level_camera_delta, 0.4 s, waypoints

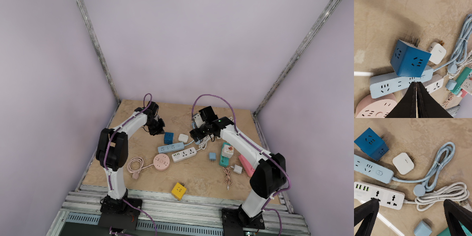R 143 689 464, -24 87 43, 80 -7 59, 83. L -63 752 502, 47 88 12, 82 -48 31, 0. Camera 871, 2 77 64, 100 -3 0

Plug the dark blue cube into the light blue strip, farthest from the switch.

R500500500500500500501 L500495500524522546566
